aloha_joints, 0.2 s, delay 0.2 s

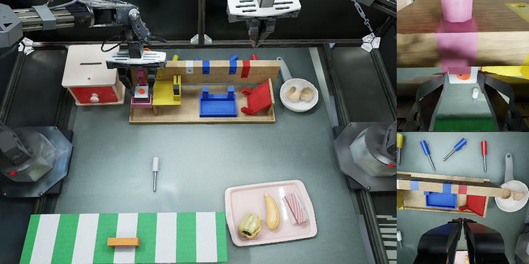R joints -32 9 -14 -1 94 55, 211 -125 241, 1 1 -100, 8 -100 -1, 0. L joints 41 12 14 -15 76 -44, 174 173 98, -33 -1 -94, -2 -100 1, 36. Camera -289 26 770, 44 -1 -90, -2 -100 1
[0.710, 0.212, 0.240, -0.269, 1.334, -0.769, 0.58, -0.560, 0.159, -0.252, -0.009, 1.641, 0.952, 0.00]

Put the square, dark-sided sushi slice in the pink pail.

[0.710, 0.213, 0.249, -0.270, 1.331, -0.768, 0.46, -0.560, 0.159, -0.252, -0.009, 1.641, 0.952, 0.00]
